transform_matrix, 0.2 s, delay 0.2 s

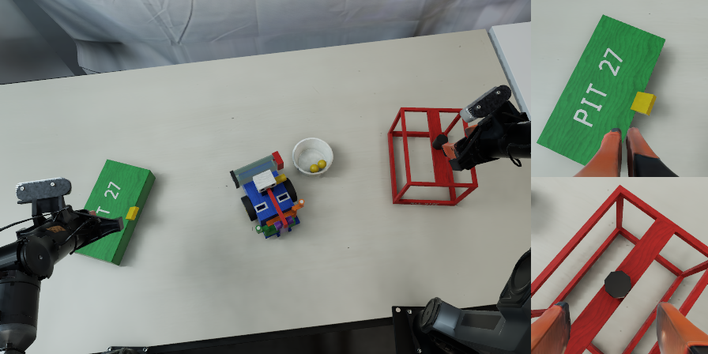R 319 -389 184, 48 25 -84, 46 -89 0, 49. L 259 308 192, 54 0 -84, 0 -100 0, 0. Camera 9 -5 867, 39 -1 -92, -12 -99 -4
right matrix: 0.749 0.459 0.478 0.319 0.385 -0.889 0.250 -0.389 0.539 -0.003 -0.842 0.184; gripper: 0.049
left matrix: 0.841 -0.002 0.541 0.259 0.000 -1.000 -0.003 0.308 0.541 0.002 -0.841 0.192; gripper: 0.000

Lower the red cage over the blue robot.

right matrix: 0.749 0.458 0.478 0.325 0.386 -0.889 0.247 -0.388 0.539 -0.001 -0.843 0.174; gripper: 0.050
left matrix: 0.839 0.000 0.544 0.259 0.000 -1.000 0.000 0.308 0.544 0.000 -0.839 0.192
